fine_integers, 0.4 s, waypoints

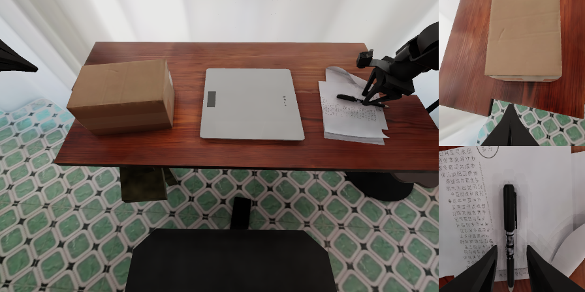R 614 -379 24, 7 20 -98, 95 -30 0, 34. L 556 422 170, 31 -54 -78, -95 -16 -27, 0. Base. Camera 220 22 432, 50 2 -87, 1 -100 -1
61368,-37886,2386,-24262,-17832,-2560,3353,55636,42241,17028,20490,-18988,9300,0,0,0,0

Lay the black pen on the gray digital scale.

61287,-37741,2060,-24232,-17793,-2502,3374,55639,42239,17034,20489,-18987,9301,0,-26,0,1
